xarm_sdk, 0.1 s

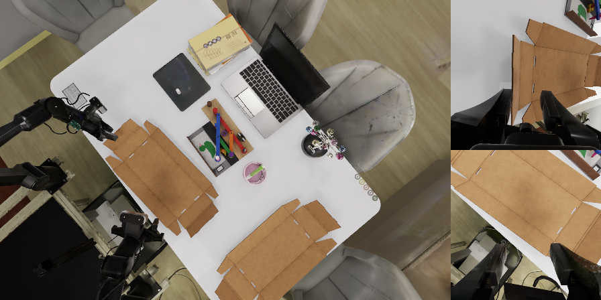R 222 -94 153, 30 26 -92, 66 -75 0, 56. L 303 239 94, 23 -52 -82, 5 -84 55, 35. Camera 533 -142 1063, 6 7 -100, 77 -64 0
right.set_servo_cartesian([222.4, -93.6, 152.7, 179.9, -23.7, 41.3])
right.set_gripper_position(528)
left.set_servo_cartesian([303.1, 239.5, 93.8, 146.3, -9.7, 9.8])
left.set_gripper_position(331)

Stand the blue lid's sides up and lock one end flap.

right.set_servo_cartesian([222.3, -93.7, 152.4, 179.9, -23.7, 41.3])
right.set_gripper_position(520)
left.set_servo_cartesian([309.6, 234.9, 72.7, 147.2, -10.0, 10.0])
left.set_gripper_position(318)
